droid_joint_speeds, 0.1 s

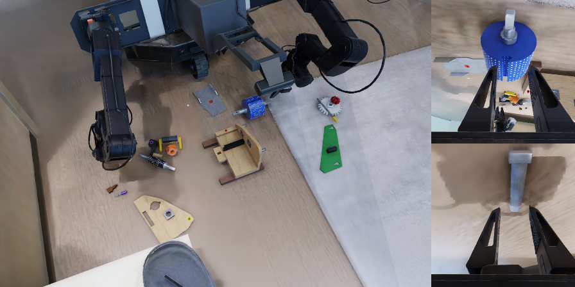R joints -20 123 -23 -76 11 -52, 86 -455 29, -13 -15 -98, 69 -73 2, 32. L joints -23 110 -11 -76 0 -101, 119 186 116, -8 -35 -93, 100 1 -9, 30. Camera 806 -337 1129, -47 20 -86, 39 92 0

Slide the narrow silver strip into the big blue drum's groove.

[0.17, -0.53, 0.02, 0.53, -0.14, 0.05, 0.66, 0.00, 0.00, 0.00, 0.00, 0.00, 0.00, 0.68]
